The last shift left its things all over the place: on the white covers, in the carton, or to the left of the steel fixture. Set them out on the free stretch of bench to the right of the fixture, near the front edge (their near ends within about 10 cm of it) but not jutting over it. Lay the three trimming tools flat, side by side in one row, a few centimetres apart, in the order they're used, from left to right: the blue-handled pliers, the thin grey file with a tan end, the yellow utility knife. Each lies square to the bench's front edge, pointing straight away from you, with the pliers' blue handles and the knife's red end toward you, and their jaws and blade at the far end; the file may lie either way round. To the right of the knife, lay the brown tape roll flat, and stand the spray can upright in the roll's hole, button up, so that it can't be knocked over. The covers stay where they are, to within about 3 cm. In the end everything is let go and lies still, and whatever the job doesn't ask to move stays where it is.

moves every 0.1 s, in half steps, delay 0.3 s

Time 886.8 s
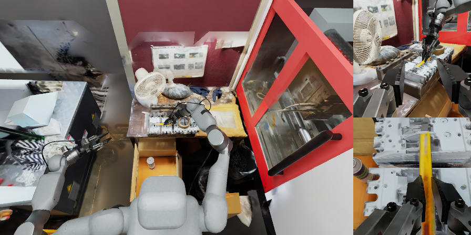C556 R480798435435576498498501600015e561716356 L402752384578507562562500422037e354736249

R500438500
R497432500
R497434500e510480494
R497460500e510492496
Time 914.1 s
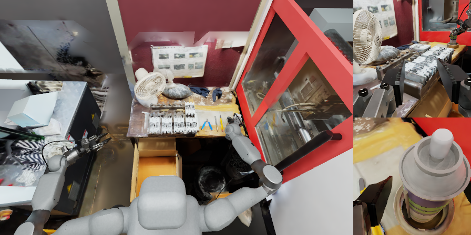C556 R620799449536564568588500453079e620733312 L402752384578507562562500422037e354736249

R462406462501488502508
R435414437501476502508
R414450416498466501513
R397476412497458503509
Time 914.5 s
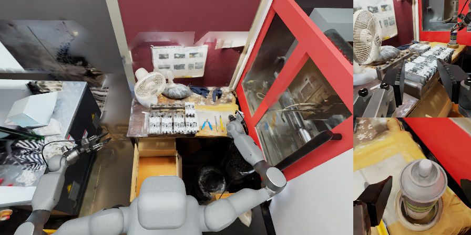C556 R617785445534564568589500455081e623730306 L402752384578507562562500422037e354736249

R406494420497462503512
R424494431498470501508
R441496450500478500505
R457496466500484500500
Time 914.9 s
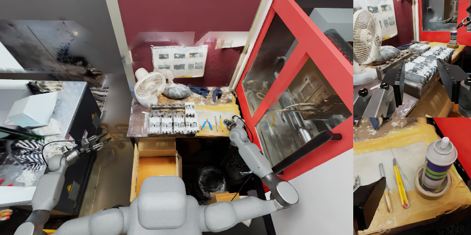C556 R602779428516566573598501478095e628729291 L402752384578507562562500422037e354736249

R477496483500492500500
R490496495
R497498500
hold
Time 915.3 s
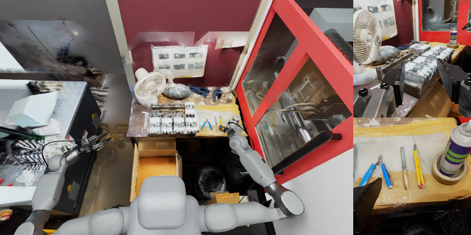C556 R593778421508567574599501489100e630729283 L402752384578507562562500422037e354736249

hold
hold
hold
hold
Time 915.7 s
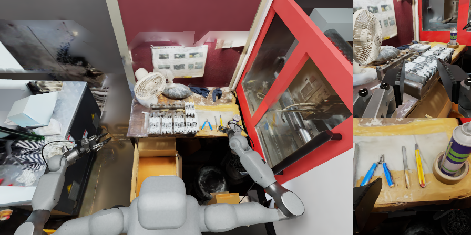C556 R593778421508567574599501489100e630729283 L402752384578507562562500422037e354736249

hold
hold
hold
hold
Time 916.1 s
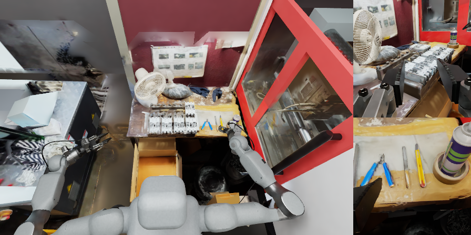C556 R593778421508567574599501489100e630729283 L402752384578507562562500422037e354736249

hold
hold
hold
hold
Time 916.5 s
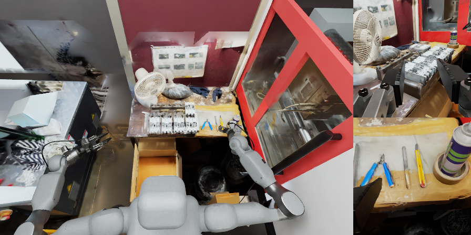C556 R593778421508567574599501489100e630729283 L402752384578507562562500422037e354736249

done
